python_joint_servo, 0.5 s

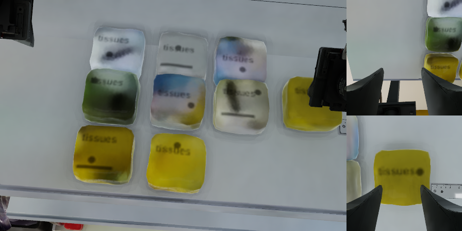R joints 5 76 45 -18 5 5, 331 -296 109, 67 -3 -75, -4 -100 0, 55. L joints -14 93 98 -70 -5 -9, 336 236 242, 44 -2 -90, -6 -100 0, 55. Camera 18 9 705, 39 -3 -92, 2 -100 4
right.servo_j([0.081, 1.322, 0.791, -0.316, 0.083, 0.090])
right.gripper.move(0.055)
left.servo_j([-0.242, 1.617, 1.707, -1.216, -0.084, -0.163])
left.gripper.move(0.055)

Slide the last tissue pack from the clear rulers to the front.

right.servo_j([0.081, 1.361, 0.603, -0.071, 0.080, 0.081])
